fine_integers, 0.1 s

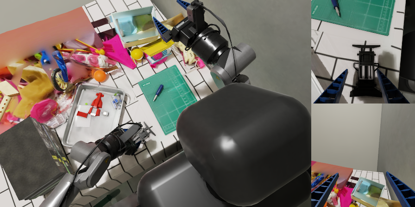R 502 -176 409, 97 21 -9, 21 -98 -1, 101. L 246 119 57, 12 -55 -83, -98 -21 0, 62. Camera 97 95 1004, 24 -13 -96, -49 -87 0
50195,-17634,40899,-22062,-2243,-20171,10100,24646,11912,5660,20964,-16933,6423,6175

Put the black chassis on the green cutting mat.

50184,-17617,40888,-22058,-2238,-20168,10100,23921,12857,5158,20844,-16954,6411,6179
